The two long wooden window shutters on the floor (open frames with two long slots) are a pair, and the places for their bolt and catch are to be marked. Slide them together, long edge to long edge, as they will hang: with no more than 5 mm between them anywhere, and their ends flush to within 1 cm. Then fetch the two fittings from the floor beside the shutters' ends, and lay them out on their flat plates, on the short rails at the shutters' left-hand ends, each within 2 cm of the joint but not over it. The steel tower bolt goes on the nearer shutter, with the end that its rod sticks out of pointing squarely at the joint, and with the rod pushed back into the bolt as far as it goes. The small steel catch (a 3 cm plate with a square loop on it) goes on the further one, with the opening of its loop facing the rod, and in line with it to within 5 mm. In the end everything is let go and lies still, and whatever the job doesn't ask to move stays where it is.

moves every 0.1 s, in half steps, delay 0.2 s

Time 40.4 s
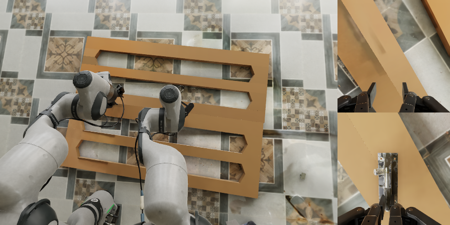C582 R490734285500600500438500421012e494601186 L415724296500600500562500579048e402590198

R498498492
R498498492
R498498492
R498498492
R498498492
R498498492
R501498494
R501498494
R501496496
R500496498
R500496498
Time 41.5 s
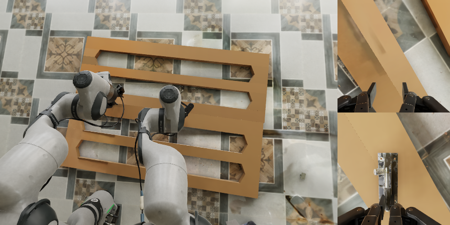C582 R490734284500600499438500421012e494601186 L415724296500600500562500579048e402590198

hold
hold
hold
hold
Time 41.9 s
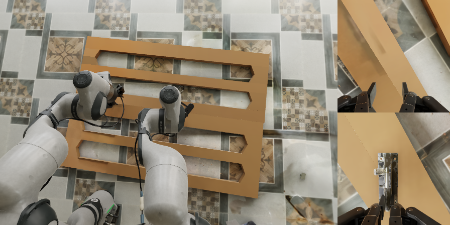C582 R490734284500600500438500421012e494601185 L415724296500600500562500579048e402590198

hold
R500518502
R498536502
R499544504
R498546509
R497538515
R495528517
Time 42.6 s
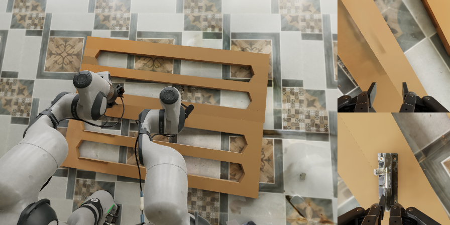C582 R490736282500600498438499421012e494601186 L415724296500600500562500579048e402590198

R496518519
R494514520507500503490
R494512520507500503536
R495514515504500501536
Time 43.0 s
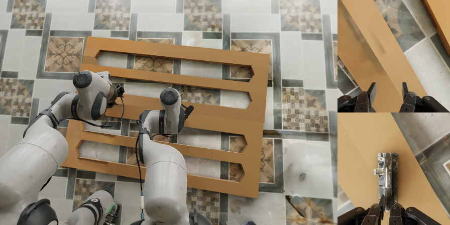C582 R490739282501600498438499421012e493603187 L415724296500600500562500579048e402590198

R496512509502500502534
R497510507500500502524
R499492504500502502514
R499474504500500502505
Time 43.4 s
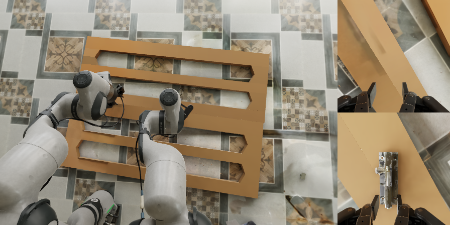C582 R490740283501600500439501421039e493603187 L415724296500600500562500579048e402590198

R536446485498498498520
R574420461497494493520
R625422429493492487520 L528502495
R662432398491490483509 L557506489
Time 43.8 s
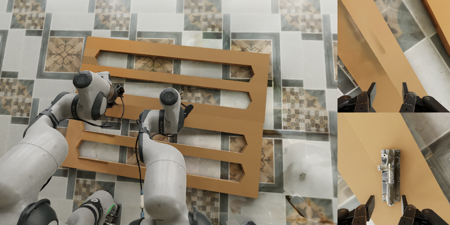C582 R491738285501600501438502421054e494602186 L415724296500600500562500579048e403590198

R680454376489488484500 L604510482
R682470365487488484500 L642514475
R678480366489486484500 L664518473
R673484371491486483500 L670522476
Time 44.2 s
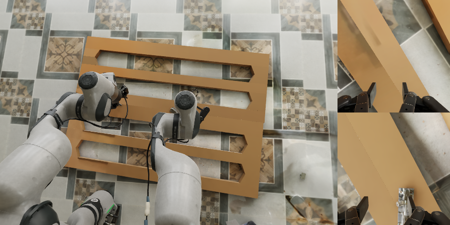C582 R513730277508600499441504419068e499596181 L423724294501600500563500578048e404590198

R670486376493486483500 L668526482
R667486381493486483500 L663530491503494504500
R665484383491486483500 L662534495503494504500
R663484385491484483500 L664534497501494504500
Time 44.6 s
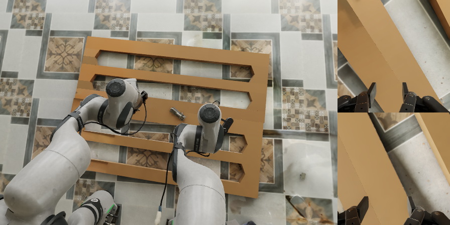C582 R541730261517598495445505416068e506591175 L449725287502600499564500577048e412591196

R664486387491484485500 L666536497501496504500
R664486387493486485500 L668536494501496506500
R664488389493486485500 L646534498499496506500
R662488390491486485500 L624532501499494506500
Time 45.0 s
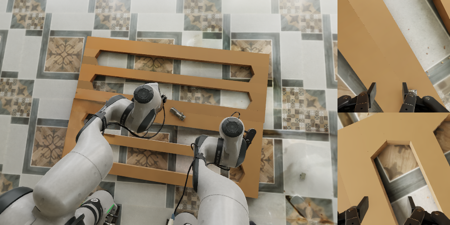C582 R568730247526596492451506413068e511589172 L474727283502600500564498577048e420595197

R661490392491486485500 L577528510499494506500
R661492396489484486500 L540524517501494506500
R664496397489484486500 L514520520501494506500
R666500399489486484500 L503518518499496506500
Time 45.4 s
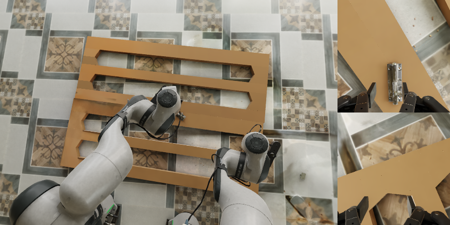C582 R595728232533594490455506411068e518588171 L491729280502600500564499577048e428600198

R671502402487486484500 L503516514499496506500
R673500406486486482500 L503516514499496506500
R678500411484484483500 L502514512
R683502412484484481500 L502512510
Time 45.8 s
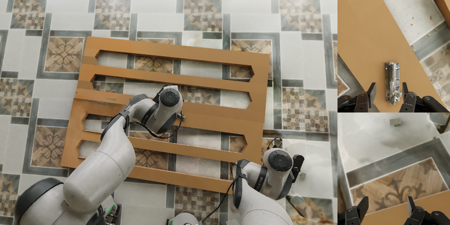C582 R620728216540591488460506409068e526591172 L492729281501600500563499578048e429602199

R681520412484486481500 L503506506
R679538415484486481500
R651552428485486485500 L502498498
R626562445485488487500 L501496496
